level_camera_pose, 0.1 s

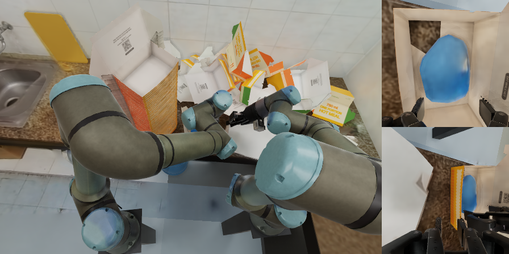R 223 799 499, -56 82 10, -83 -55 -10, 25. L 78 859 516, -20 96 20, -97 -18 -13, 78. Camera 914, 3 86 51, 100 -4 0
R556700375444582510417445490025 L519715379480596520403482487078

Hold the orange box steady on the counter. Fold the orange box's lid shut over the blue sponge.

R556700375444582510417445489025 L520710379480596520402482487078
